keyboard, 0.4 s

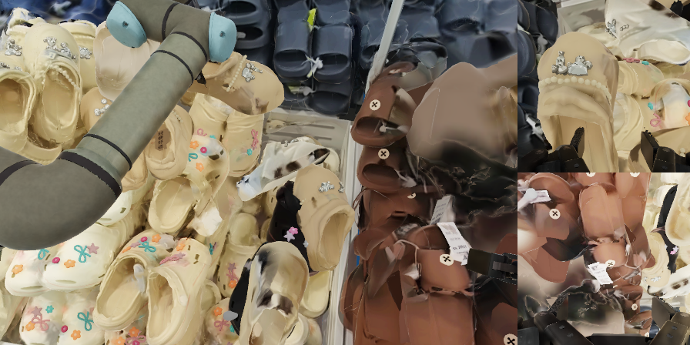R 343 599 216, 7 89 45, -98 -3 21, 88. L -123 795 771, 19 98 4, -35 11 -93, 62. Camera 1952, 0 85 52, 100 0 0

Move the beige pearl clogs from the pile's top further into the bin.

L> d18 f12 s98 i7 e14 j3
